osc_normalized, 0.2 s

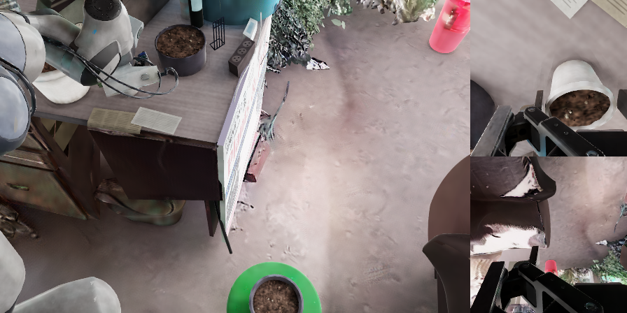R 348 -389 578, 49 0 -87, 1 100 1, 88. L 622 606 323, 24 26 -94, -73 68 0, 80. Camera 48 36 1111, 49 21 -84, 39 -92 0

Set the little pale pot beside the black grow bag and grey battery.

[0.000, 0.000, 0.000, 0.000, 0.000, 0.000, -0.99, 0.003, 0.002, 0.000, 0.000, 0.000, 0.000, -0.81]
